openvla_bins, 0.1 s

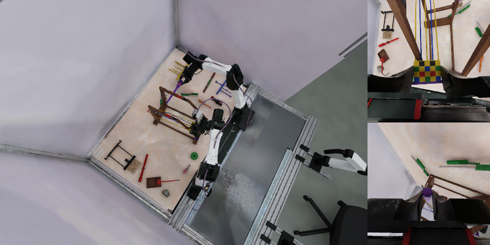R -23 -296 1289, -53 36 77, 77 58 27, 24. L 62 31 1116, -77 -11 63, 47 -76 44, 72. Camera 1298, 1 -28 -96

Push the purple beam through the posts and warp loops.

127 130 127 129 128 127 0 128 128 128 128 128 128 89
